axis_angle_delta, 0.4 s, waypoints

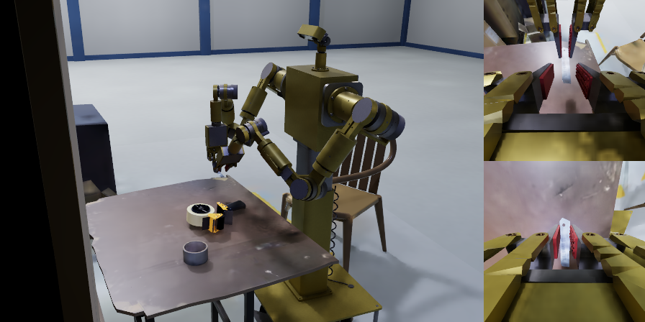R 376 -207 130, 0 0 -100, -100 -2 0, 15. L 378 -132 154, 0 -75 -66, -100 1 0, 34. Camera 948 1675 882, -32 -88 -34, -94 34 0

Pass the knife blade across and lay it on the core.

right position: 0.0 0.2 0.2; rotation: 0.52 -0.11 -0.84 0.1; gripper: 0.8
left position: 0.0 0.0 0.0; rotation: 0.09 -1.00 0.03 0.4; gripper: 3.4
